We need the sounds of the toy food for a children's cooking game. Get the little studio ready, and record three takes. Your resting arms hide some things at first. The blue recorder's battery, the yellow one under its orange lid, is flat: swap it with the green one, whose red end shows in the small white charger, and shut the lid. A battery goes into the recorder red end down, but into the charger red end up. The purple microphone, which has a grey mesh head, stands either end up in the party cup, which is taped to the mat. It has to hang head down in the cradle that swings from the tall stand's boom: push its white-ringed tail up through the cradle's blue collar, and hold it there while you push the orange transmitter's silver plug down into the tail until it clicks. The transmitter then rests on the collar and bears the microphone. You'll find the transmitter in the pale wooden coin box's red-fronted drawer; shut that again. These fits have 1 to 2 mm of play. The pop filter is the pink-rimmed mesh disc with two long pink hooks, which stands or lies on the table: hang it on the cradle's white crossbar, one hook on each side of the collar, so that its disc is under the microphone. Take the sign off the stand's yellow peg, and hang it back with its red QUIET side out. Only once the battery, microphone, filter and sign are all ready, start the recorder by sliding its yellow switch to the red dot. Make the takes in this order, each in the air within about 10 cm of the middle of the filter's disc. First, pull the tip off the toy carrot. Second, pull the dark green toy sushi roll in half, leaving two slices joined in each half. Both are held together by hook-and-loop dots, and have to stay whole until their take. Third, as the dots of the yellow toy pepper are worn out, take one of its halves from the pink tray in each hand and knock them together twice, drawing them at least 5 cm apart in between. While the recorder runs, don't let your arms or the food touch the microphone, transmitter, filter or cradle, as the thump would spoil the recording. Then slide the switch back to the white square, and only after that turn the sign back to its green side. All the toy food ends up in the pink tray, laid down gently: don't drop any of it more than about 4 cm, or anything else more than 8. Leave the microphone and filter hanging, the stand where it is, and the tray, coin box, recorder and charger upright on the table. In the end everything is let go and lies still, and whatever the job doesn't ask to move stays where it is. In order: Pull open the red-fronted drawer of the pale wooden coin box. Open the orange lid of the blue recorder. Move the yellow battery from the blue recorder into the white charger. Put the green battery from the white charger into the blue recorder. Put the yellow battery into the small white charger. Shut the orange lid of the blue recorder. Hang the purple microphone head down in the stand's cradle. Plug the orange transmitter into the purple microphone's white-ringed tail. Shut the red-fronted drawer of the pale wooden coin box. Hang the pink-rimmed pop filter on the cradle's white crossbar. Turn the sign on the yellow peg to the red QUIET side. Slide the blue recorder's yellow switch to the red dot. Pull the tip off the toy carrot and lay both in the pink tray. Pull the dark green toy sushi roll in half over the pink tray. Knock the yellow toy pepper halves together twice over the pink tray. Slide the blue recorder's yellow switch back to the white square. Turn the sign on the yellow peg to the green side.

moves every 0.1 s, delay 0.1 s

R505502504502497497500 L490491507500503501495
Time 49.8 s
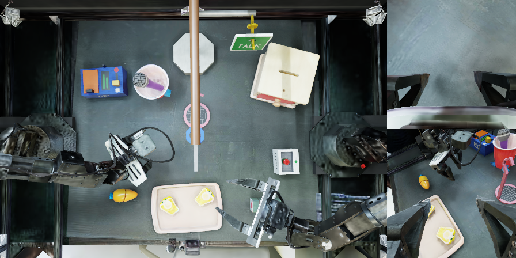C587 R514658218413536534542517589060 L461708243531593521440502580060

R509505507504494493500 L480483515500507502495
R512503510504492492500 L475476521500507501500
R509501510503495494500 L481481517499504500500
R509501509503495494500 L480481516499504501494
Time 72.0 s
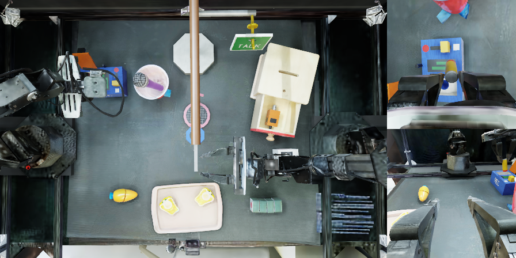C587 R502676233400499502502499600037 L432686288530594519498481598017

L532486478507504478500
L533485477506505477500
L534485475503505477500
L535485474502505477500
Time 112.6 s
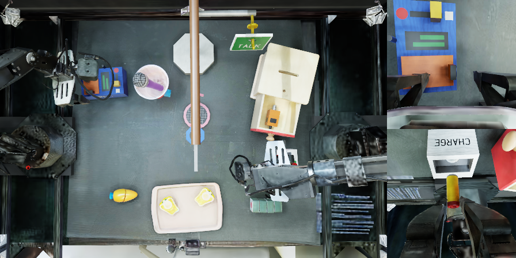C587 R568688231555583504494499600014 L421699288527595482494520598059

R502507501 L501504494
R502505501 L501504494
R502503501 L501504494
R502503500 L501504494
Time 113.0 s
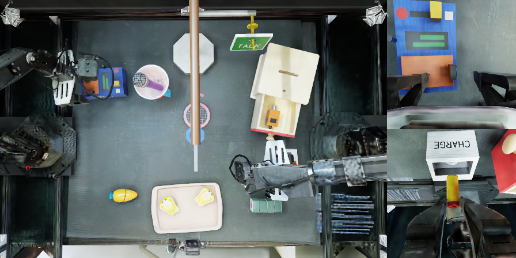C587 R568689231555584504494499600014 L421699288527595482494520598059

R502503500 L501504494
R502502500 L501504494
L501504494
L501504494
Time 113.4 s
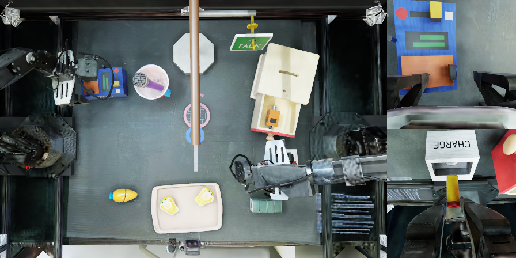C587 R569690231556583504494499600014 L421699288527595482494520598059

L501504494
L501504494
L501504494
L501504494
L501504494
L501504494
L501504494
L501504494
R499503500501499496500 L503489496500501500500
R498505500502499492500 L505475497
R496506500502500491500 L507463499501500499500
R496503500502500495500 L507472500
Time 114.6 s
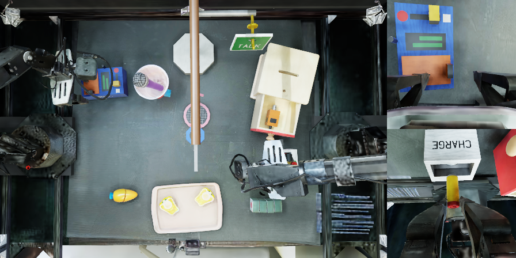C587 R569692231561579505494499600014 L421695288527595482493520598059

R496505501502500495500 L507483496504495496500
R496507500502500494500 L508491491507488493500
R498509501502500495500 L511492489509484491500
R500509500 L514493489509484490500
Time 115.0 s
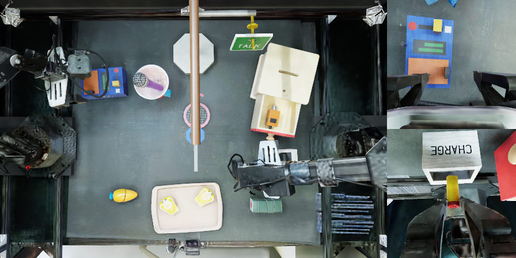C587 R569694231568573507493497600014 L423688287533594491484515598059

R499505500 L516493490509484490500
R499502500 L517493489510484490500
L517494489510484490500
L517494490510485490500
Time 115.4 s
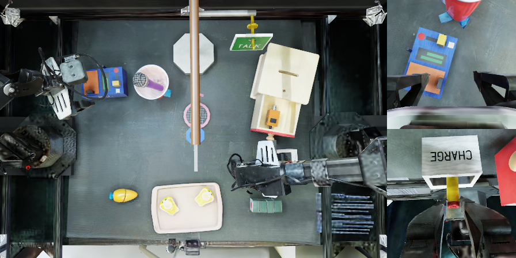C587 R569696231568573507493497600014 L428685285543589512463506593059

L515494491510486491500
L515494491511486492500
L515495491511488492500
L515495492512491493500
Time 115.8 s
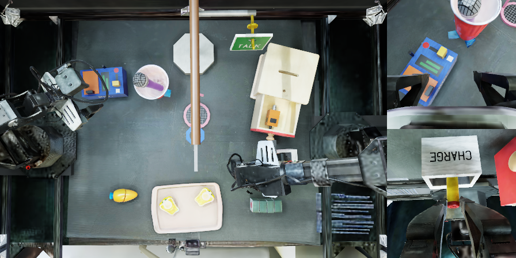C587 R569696232568573507493497600014 L433682283548582532442502581059

R500501500 L513497495512490495500
R500503499 L513499495512490496500
R500504500 L515498495513489495500
R500505500 L517496495514488494500
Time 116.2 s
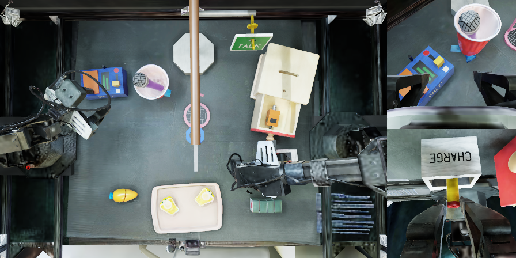C587 R569697232568573507493497600014 L438680281548572550427501569059

R497504499500500501500 L519495495514487494500
R493503498499500502500 L521493496514486493500
R493501498 L521492496514485492500
R493502498 L520494496514485492500
